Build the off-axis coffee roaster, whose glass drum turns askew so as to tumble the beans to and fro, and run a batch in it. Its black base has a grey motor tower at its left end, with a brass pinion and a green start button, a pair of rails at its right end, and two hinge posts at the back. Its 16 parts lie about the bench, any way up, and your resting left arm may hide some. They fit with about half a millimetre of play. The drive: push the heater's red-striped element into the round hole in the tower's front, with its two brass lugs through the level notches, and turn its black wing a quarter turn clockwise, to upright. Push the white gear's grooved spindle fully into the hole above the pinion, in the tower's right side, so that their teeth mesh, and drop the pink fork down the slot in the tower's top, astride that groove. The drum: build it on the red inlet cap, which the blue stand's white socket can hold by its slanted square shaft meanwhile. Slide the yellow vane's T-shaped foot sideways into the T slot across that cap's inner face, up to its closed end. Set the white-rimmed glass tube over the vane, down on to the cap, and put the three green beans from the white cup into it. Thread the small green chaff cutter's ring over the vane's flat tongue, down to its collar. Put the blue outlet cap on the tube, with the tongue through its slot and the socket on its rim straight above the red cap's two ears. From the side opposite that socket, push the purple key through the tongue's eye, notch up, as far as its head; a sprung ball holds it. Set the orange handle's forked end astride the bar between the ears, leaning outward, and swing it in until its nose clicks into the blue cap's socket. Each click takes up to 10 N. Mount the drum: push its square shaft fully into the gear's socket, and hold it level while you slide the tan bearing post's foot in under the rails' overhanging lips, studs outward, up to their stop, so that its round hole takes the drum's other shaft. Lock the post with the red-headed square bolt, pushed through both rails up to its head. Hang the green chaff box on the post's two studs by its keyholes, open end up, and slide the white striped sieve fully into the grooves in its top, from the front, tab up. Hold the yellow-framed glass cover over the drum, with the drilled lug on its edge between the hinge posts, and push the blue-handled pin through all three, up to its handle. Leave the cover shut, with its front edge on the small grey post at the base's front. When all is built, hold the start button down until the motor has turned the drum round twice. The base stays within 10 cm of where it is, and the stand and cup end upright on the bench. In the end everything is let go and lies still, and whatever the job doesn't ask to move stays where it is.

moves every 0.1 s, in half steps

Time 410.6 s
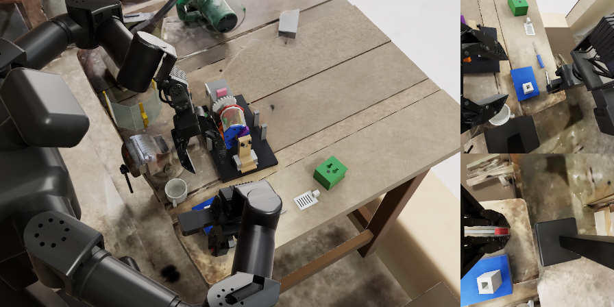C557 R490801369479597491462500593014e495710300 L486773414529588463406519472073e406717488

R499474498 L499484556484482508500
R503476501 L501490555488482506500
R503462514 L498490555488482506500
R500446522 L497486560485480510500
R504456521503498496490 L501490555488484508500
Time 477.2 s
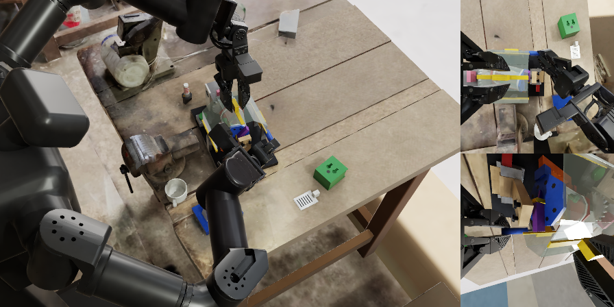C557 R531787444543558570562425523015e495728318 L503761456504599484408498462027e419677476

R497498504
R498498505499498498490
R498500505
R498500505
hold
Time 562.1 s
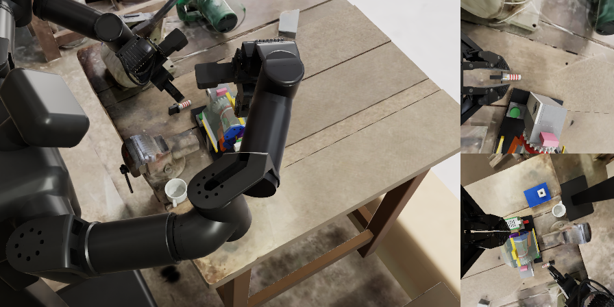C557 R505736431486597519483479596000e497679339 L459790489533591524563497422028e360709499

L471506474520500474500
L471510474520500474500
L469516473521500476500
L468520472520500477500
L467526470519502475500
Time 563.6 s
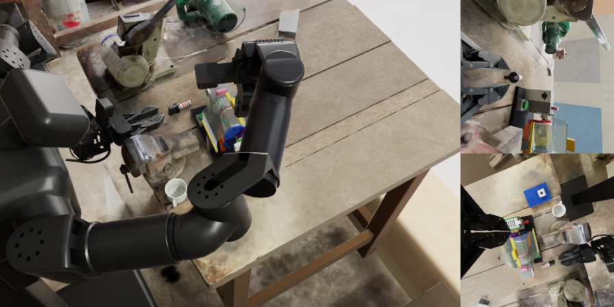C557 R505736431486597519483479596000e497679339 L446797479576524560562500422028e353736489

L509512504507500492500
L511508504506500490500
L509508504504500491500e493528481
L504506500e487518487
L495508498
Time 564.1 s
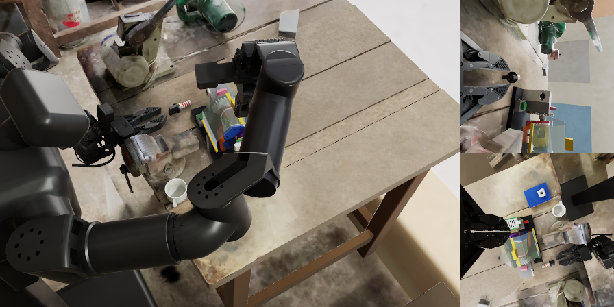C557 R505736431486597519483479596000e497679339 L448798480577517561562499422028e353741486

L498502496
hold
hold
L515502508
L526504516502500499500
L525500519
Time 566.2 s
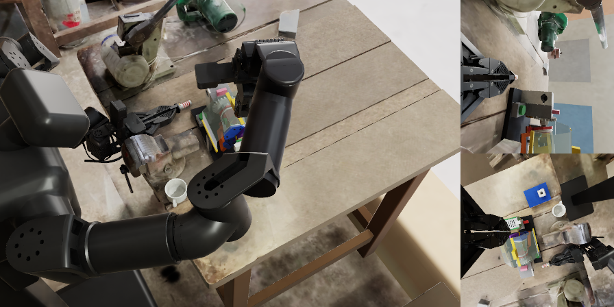C557 R505736431486597519483479596000e497679339 L456801485577517561562500422010e353743485

L505494506
L504494507
L504496507
L503496505
L503496505
L503496505
L503496505
L503496505
L503496505
L503496505
L503496505
L503496505
L503496505
L503478505
L503462505
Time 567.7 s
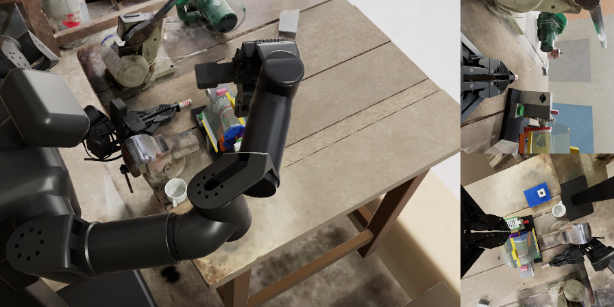C557 R505736431486597519483479596000e497679339 L456800486577517561562500422010e353742485

L505448502492500493491
L505442497484500486491
L506456495477502480491
L505478493471504479491
L503492492469502480491e483510488
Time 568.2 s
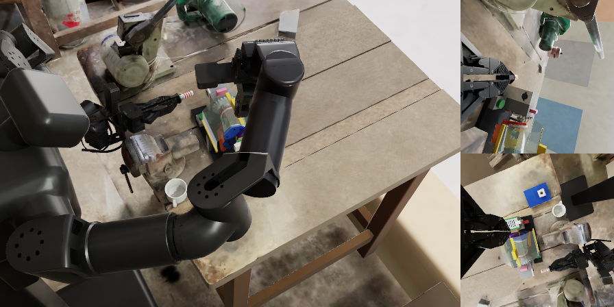C557 R505736431486597519483479596000e497679339 L458788485581516557559476423010e350738487

L502498490468502480491e484514486
L501500488467502479491
L501500488469504480491
L503498487469504480491
L503498487468502480491
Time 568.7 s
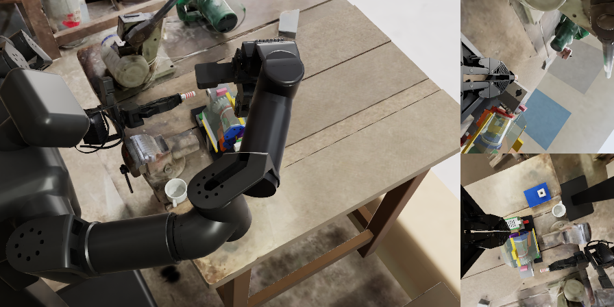C557 R505736431486597519483479596000e497679339 L459787484585515550550444433010e348741484

L504498487467502479491
L504496485467504479491
L504496485467504479491
L504492487469504478491
L504492487469504478491e483506488
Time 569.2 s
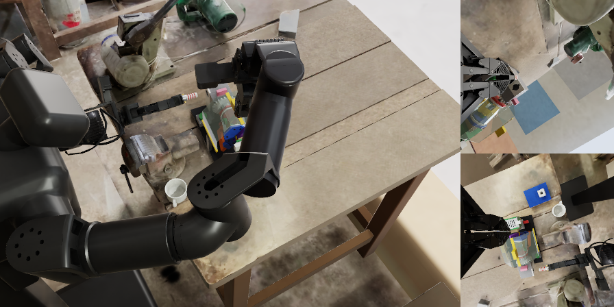C557 R505736431486597519483479596000e497679339 L460785482589512544536421450010e349743483

L504494485468502480491e476506488
L498496487468502480491
L501494488467504479491
L502490490469502478491
L504488491469502478491
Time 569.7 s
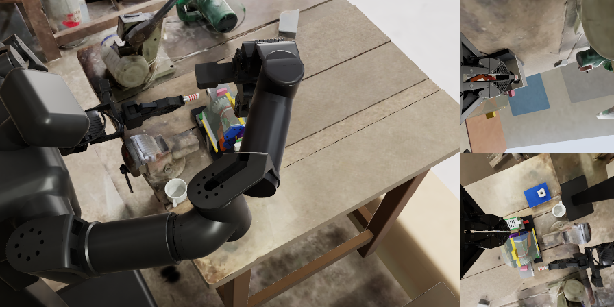C557 R505736431486597519483479596000e497679339 L462783479592505539515404478010e344743481

L506492490467502479491
L505490493469502478491e474498488
L508492498479502486491e484504490
L508500503491500496491
L513498503496500497491
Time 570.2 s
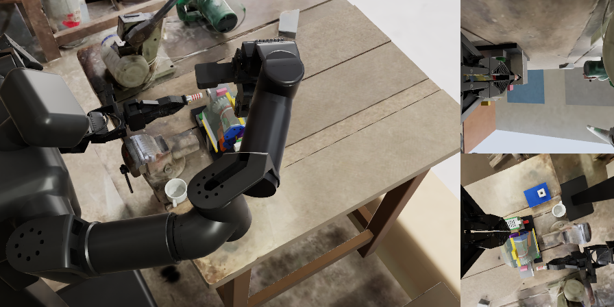C557 R505736431486597519483479596000e497679339 L464782479593501537503400496010e340743480

L514500502496500496491
L516496505496500496491
L516494505496500496491
L511494504
L504496500
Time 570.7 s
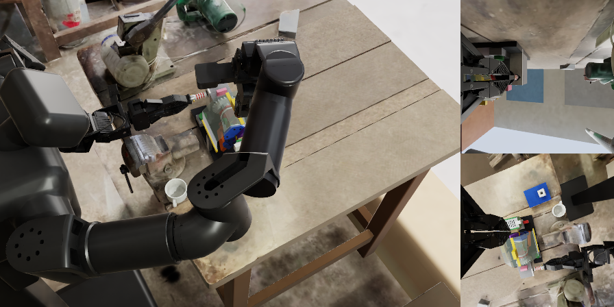C557 R505736431486597519483479596000e497679339 L467782480593500537500400499010e342744480

hold
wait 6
L504500500
L509500500497498499491
L516502505
L520500508
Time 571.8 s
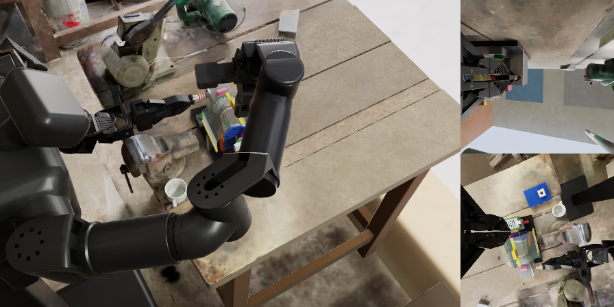C557 R505736431486597519483479596000e497679339 L469782480593500538500400501010e343745479

L524498512
L527498513
L519498511
L515496508
L514500506
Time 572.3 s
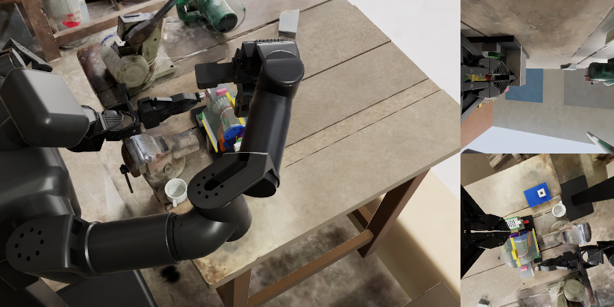C557 R505736431486597519483479596000e497679339 L474782482593500538500400501010e346747479

L512498505
L510498506
L510500506
L507500505
L505500502
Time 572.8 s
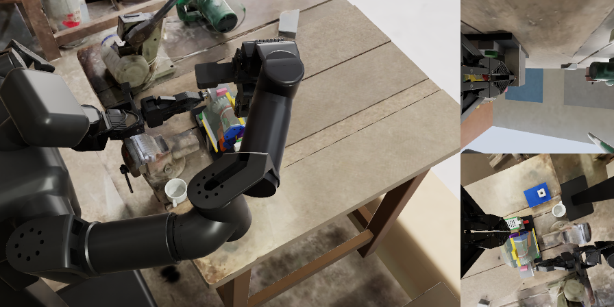C557 R505736431486597519483479596000e497679339 L476782483593500538499400501010e347748479

L504500503
hold
L502500504
L502500504
hold
L501498502
L504500503
L504500503
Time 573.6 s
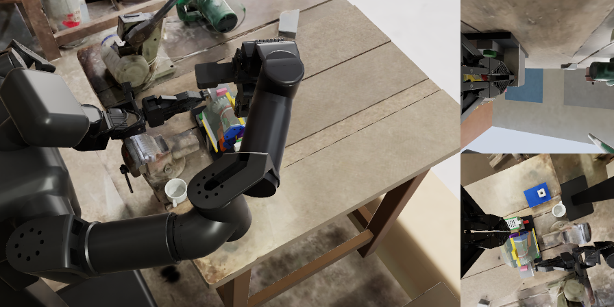C557 R505736431486597519483479596000e497679339 L477782483593500538500400501010e348748479

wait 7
L502500499
hold
L503500501
hold
hold
L503498501
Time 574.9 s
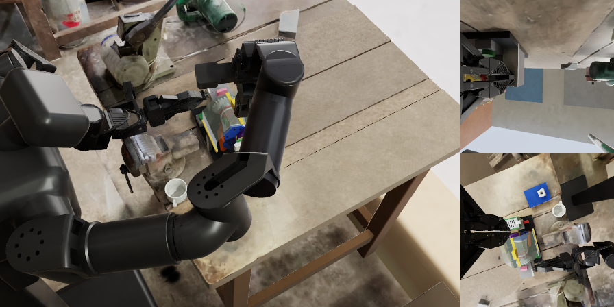C557 R505736431486597519483479596000e497679339 L478782484593500538500400500010e348748479

hold
L503500501
L504500500
hold
hold
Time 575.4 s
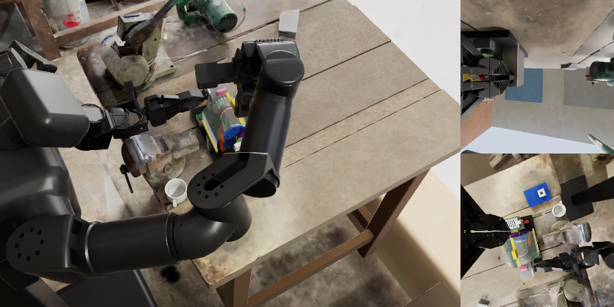C557 R505736431486597519483479596000e497679339 L479782484593500538500400500010e349748479

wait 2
L503500501
L505500502
L508500503
L508500503
L505500502
hold
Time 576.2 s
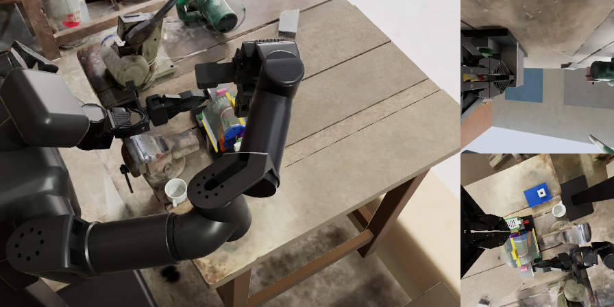C557 R505736431486597519483479596000e497679339 L480782485593500538500400500010e350749479

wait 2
L502500499512500505491
L502500499526500512491
L502500499530500511491
L502502499530502511491
L502500499517502507491
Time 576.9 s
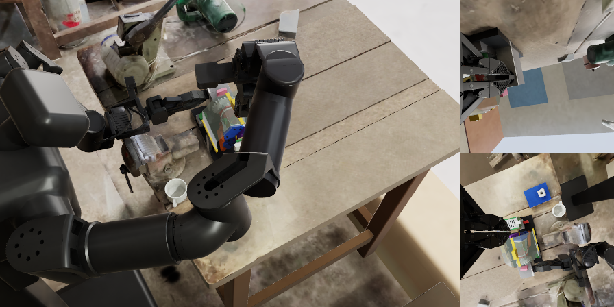C557 R505736431486597519483479596000e497679339 L480782485593500538508402480010e352749480

hold
hold
hold
L502500499514500506491
L502500499528500511491
L502502499533500512491
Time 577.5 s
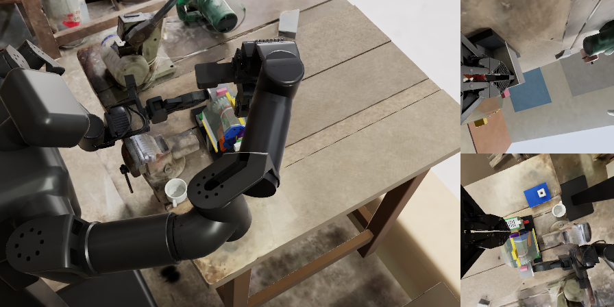C557 R505736431486597519483479596000e497679339 L480782485593500538513406468010e354749480

L502502499533500512491
L503502501533500512491
L503502501534502514491
L503500501534502514491
L503500501534500514491
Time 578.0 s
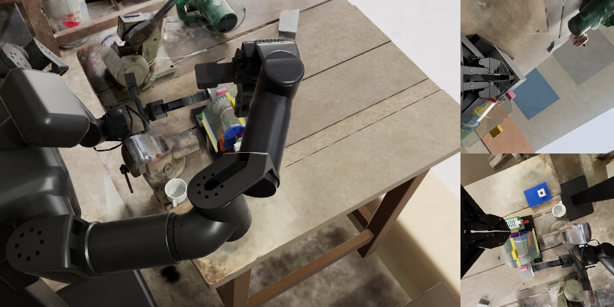C557 R505736431486597519483479596000e497679339 L480782485593500538525425439010e358748482

L503502501534500514491e498498501
L503502501533502512491e496498502
L501502502533502512491
L500502500534500514491
L500500500534500514491
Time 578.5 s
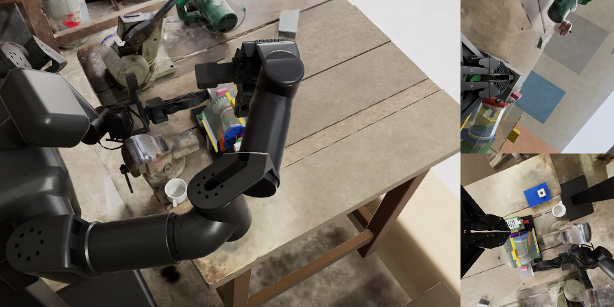C557 R505736431486597519483479596000e497679339 L480782485593500538533450420010e358746483

L501500502534502514491
L501500502534502514491
L501500502534500514491
L501500502534500514491
L501500502534502514491
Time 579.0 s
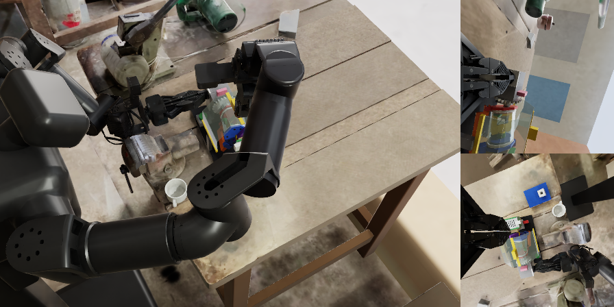C557 R505736431486597519483479596000e497679339 L480783485593500538537479410010e358743486

L501500502534502514491
L501500502533500512491e491490505
L502500499519500506491e491498500
hold
hold
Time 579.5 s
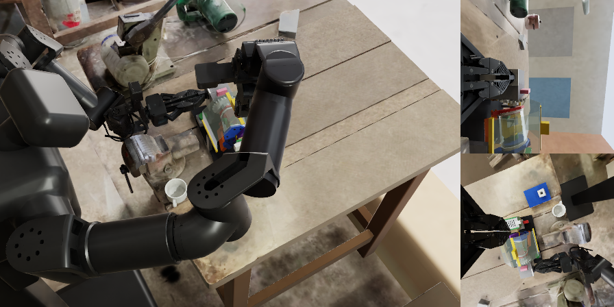C557 R505736431486597519483479596000e497679339 L479783485593499538538501407010e356741487

hold
L502500499498500501517
L502500499498500501517
L500500500500500500514
L499500503500500500505
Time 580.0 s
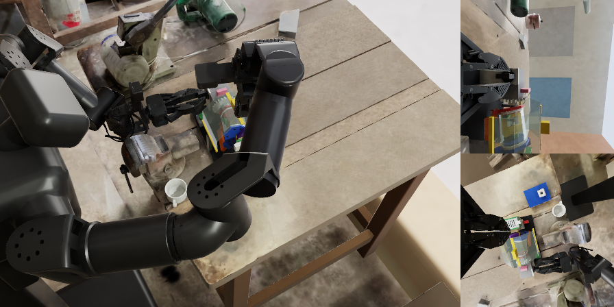C557 R505736431486597519483479596000e497679338 L480783485593500537537501407025e356741487

hold
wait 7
R521518489504510504540 L489500496
R544534480507518510540 L480500492
R558546468506522512540 L473502487
R556548469509522513540 L470498484495498503500
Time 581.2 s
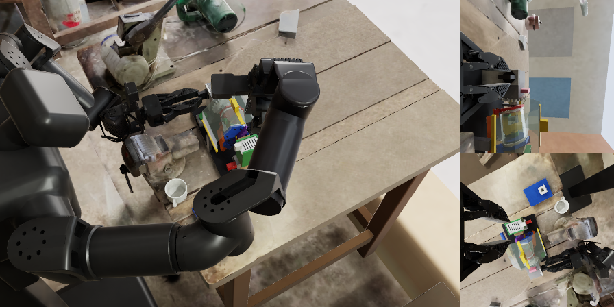C557 R513741428483595526496473596044e499683333 L476782484593500538538500407025e354739487

R556548469509522513540 L469494482488496504500
R556548469507522514530 L469490482486496503500
R554546473507520514516 L480486488482492505500
R554548470507522514505 L494480492479490506500
R554548470509522513500 L502472490478492505500
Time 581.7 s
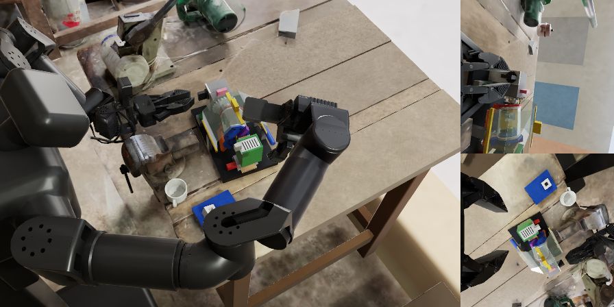C557 R526751423478591536515466593079e500691327 L471780481590509543544489411025e351736489

R532532479505512509500 L506468495474488502475
R511514490 L508470494469486505475
L511474490467486506484
L512476492469486505500
L513484491468486503500
